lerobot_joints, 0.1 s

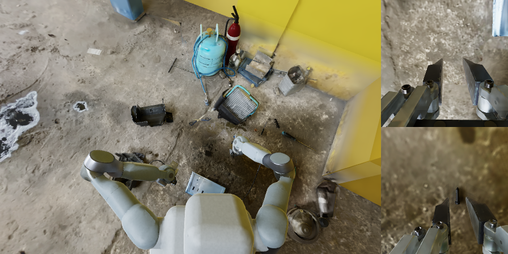R joints -2 62 -83 51 126 -37 24, 487 -249 26, 0 0 -100, 1 -100 0, 21. L joints -21 -42 106 -117 -123 23 -44, 258 197 173, 0 1 -100, -44 -90 -1, 23. Camera 53 53 1548, 40 2 -92, 2 -100 -1
{"right_j1.pos": -2.0, "right_j2.pos": 62.4, "right_j3.pos": -83.4, "right_j4.pos": 51.1, "right_j5.pos": 126.4, "right_j6.pos": -37.3, "right_j7.pos": 24.4, "right_grip.pos": 21, "left_j1.pos": -20.6, "left_j2.pos": -41.8, "left_j3.pos": 106.4, "left_j4.pos": -116.7, "left_j5.pos": -123.2, "left_j6.pos": 22.7, "left_j7.pos": -44.3, "left_grip.pos": 22}

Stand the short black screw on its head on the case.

{"right_j1.pos": -2.7, "right_j2.pos": 63.2, "right_j3.pos": -83.3, "right_j4.pos": 49.4, "right_j5.pos": 127.2, "right_j6.pos": -36.9, "right_j7.pos": 24.5, "right_grip.pos": 22, "left_j1.pos": -20.6, "left_j2.pos": -41.8, "left_j3.pos": 106.4, "left_j4.pos": -116.7, "left_j5.pos": -123.2, "left_j6.pos": 22.7, "left_j7.pos": -44.3, "left_grip.pos": 22}
